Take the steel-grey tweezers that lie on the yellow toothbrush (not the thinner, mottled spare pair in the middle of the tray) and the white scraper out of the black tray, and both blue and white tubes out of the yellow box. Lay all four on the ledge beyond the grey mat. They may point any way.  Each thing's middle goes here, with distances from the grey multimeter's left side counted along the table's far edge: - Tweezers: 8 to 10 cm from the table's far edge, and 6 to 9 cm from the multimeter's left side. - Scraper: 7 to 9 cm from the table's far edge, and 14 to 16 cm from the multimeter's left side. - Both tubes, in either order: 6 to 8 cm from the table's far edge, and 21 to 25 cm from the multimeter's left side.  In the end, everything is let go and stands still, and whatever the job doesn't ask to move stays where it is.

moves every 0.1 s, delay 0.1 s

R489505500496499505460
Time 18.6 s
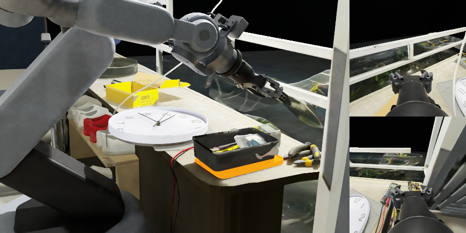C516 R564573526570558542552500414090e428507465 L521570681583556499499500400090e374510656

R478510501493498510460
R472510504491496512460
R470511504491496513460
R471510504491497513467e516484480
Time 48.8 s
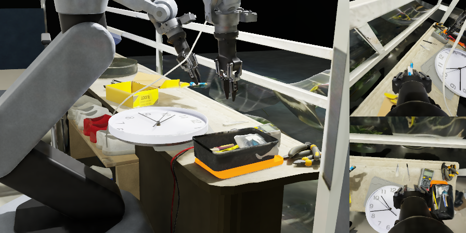C516 R540585580510599504548499412031e533467495 L523592657541585467451490413022e410491697

L521509477500511500500
L520510473500512500500
L520510472500512499500e534509495
L519510471500512499500e535507494
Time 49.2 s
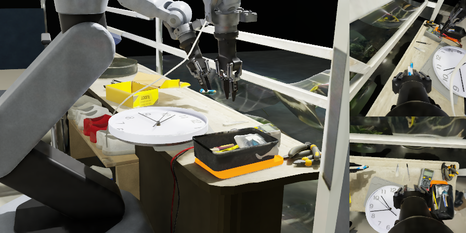C516 R540585580510599504548499412031e533467495 L532596646535585460436491423022e423498694

L518511472500513500500
L519510471500513500500
L517513479500509500500
L513514484500505500500
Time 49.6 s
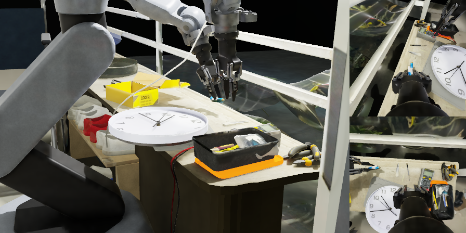C516 R540585580510599504548499412031e533467495 L539600634528584454424491436022e435501691

L508515488501503501500
L507511489500503500500
L506508491
L503506496
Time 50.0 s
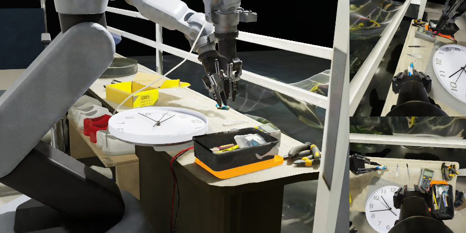C516 R540585580510599504548499412031e533467495 L542605628526584453421491440022e442504687

L503506496
L504506497
L503507497
L503506497
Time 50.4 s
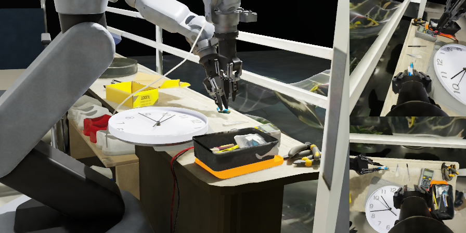C516 R540585580510599504548499412031e533467495 L543607627526584452421491440022e443506685

L503507497
L503506497
L502503499
Le505497501
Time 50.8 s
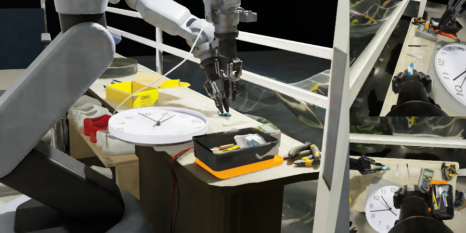C516 R540585580510599504548499412031e533467495 L543609626526584452421491440022e444507684

hold
L501500502
L501500502
hold
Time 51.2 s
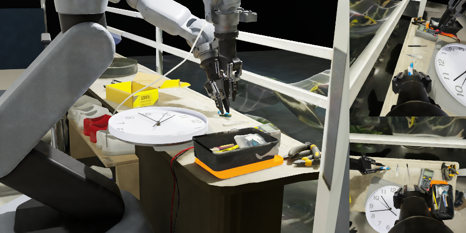C516 R540585580510599504548499412031e533467495 L543609625526584453421491440022e445506684

hold
hold
hold
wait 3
L500500500500501500514
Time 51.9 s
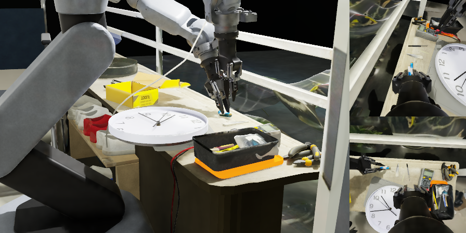C516 R540585580510599504548499412031e533467495 L544609626526584453421491440022e445506684

L500500500500501500513
L500500500501500500510
hold
hold
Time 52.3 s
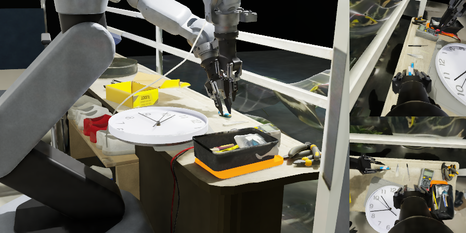C516 R540585580510599504548499412031e533467495 L544609626526584453420491440034e445506684

hold
hold
L497492505
L494483510
L491476519
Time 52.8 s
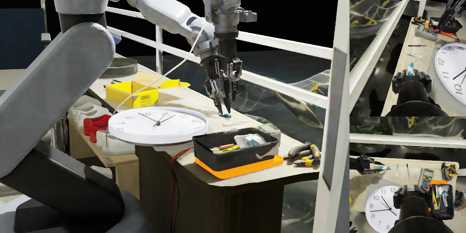C516 R540585580510599504548499412031e533467495 L543608627526585453420491440034e444504686

L489472523
L489475523
L491478519
L495488509
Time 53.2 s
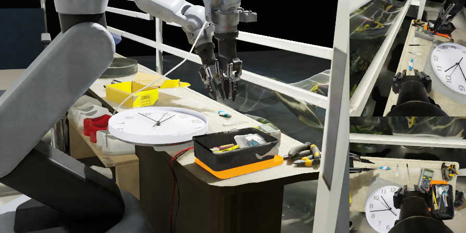C516 R540585580510599504548499412031e533467495 L538598636526585454420492440034e438498693

L499495503
L500498498
hold
hold
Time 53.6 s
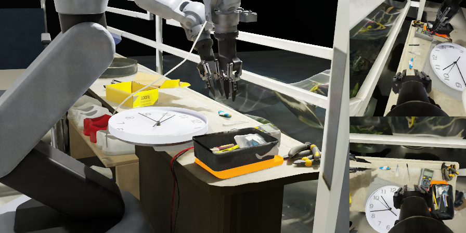C516 R540585580510599504548499412031e533467495 L538596638526585454420492440034e437496694

hold
hold
hold
hold
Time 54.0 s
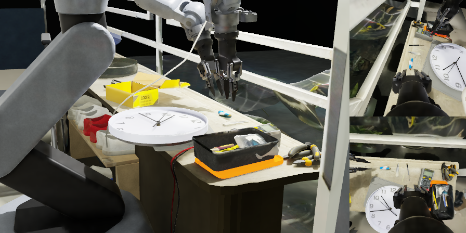C516 R540585580510599504548499412031e533467495 L538596638526585453420491440034e437496694

hold
hold
hold
hold
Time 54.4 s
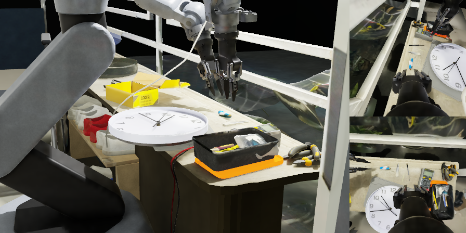C516 R540585580510599504548499412031e533467495 L538596638526585453420491440034e437496694

hold
hold
hold
hold
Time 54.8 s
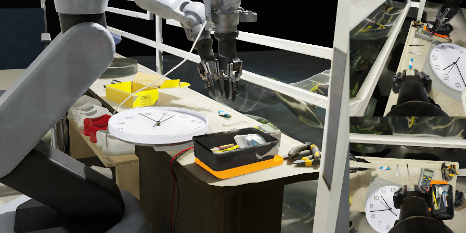C516 R540585580510599504548499412031e533467495 L538596638526585453420491440034e437496694

done
